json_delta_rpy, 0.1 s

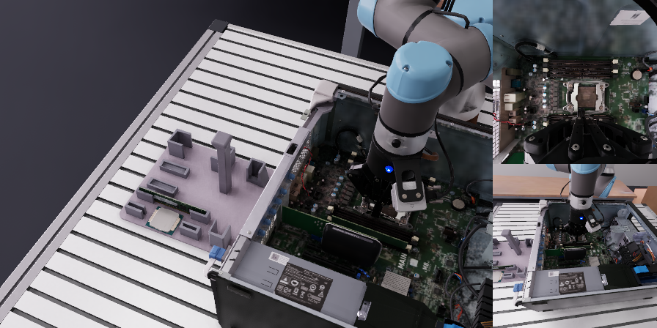R 357 -46 54, 0 0 -100, 0 100 0, 0. Camera 950 -21 828, -58 -27 -77, -41 91 0

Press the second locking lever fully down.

{"arm": {"position": {"x": -0.1, "y": -0.1, "z": -0.8}}}
